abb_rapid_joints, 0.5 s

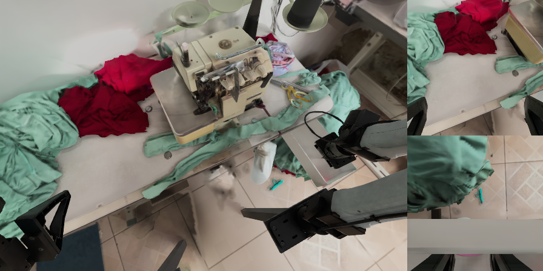R joints -56 103 25 6 12 32, 121 -468 -70, 0 -36 -93, -100 -1 0, 37. L joints 22 55 63 -57 30 29, 257 241 270, 71 -26 -65, -33 -94 1, 98. Camera 141 6 548, 34 -15 -93, -42 -91 -1
T_ROB_R: MoveAbsJ [-55.9,102.8,25.2,5.9,11.6,31.9], vmax, fine, tool0;
T_ROB_R: g_MoveTo 36.8;
T_ROB_L: MoveAbsJ [21.6,54.5,62.7,-57.4,29.9,29.4], vmax, fine, tool0;
T_ROB_L: g_MoveTo 97.8;

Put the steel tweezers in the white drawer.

T_ROB_R: MoveAbsJ [-55.8,101.8,25.5,4.3,11.8,32.0], vmax, fine, tool0;
T_ROB_R: g_MoveTo 46.5;
T_ROB_L: g_MoveTo 97.9;
